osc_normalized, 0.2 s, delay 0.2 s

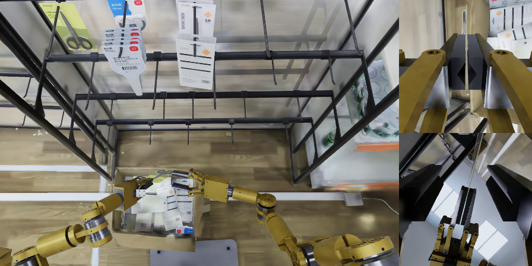R 388 50 518, 30 93 -21, -73 9 -67, 44. L 378 152 538, 43 -34 -84, -88 8 -48, 2. Camera 68 -50 1909, 35 -1 -94, -5 -100 -1

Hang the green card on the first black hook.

[0.000, 0.000, 0.000, 0.000, 0.000, 0.000, 0.02, 0.035, -0.041, -0.014, -0.015, -0.105, -0.010, 1.00]
